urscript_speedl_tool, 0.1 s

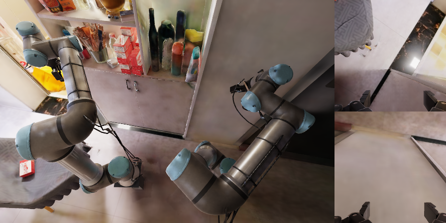R 419 624 559, 0 87 50, -100 -2 3, 87. L -643 619 684, -15 98 14, -36 -19 91, 86. Camera 1056, 1 83 56, 100 -1 0

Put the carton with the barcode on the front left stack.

speedl(in_tool([0.000, 0.000, 0.000, 0.00, 0.00, 0.00]), a=5) # right
rq_move(1) # right
speedl(in_tool([0.196, -0.101, 0.143, 0.27, 0.01, 0.71]), a=5) # left
rq_move(5) # left
